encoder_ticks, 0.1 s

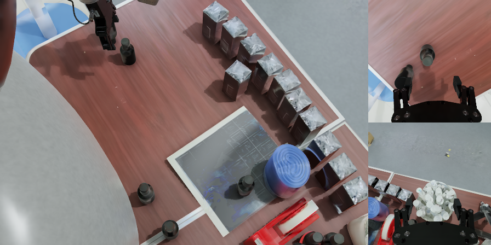R joints -1 8 26 -115 -26 52 61, 467 -327 315, 79 23 -57, 27 -96 -2, 69. L joints -15 82 51 -107 -57 50 -11, 287 381 137, 12 -9 -99, -56 -83 0, 69. Camera 125 -184 974, 20 32 -93, 85 -53 0
2038,2143,2343,735,1755,2638,2747,69,1881,2978,2626,831,1398,2620,1923,69

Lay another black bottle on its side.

2038,2143,2343,735,1755,2638,2747,69,1957,3041,2628,780,1248,2489,2064,69
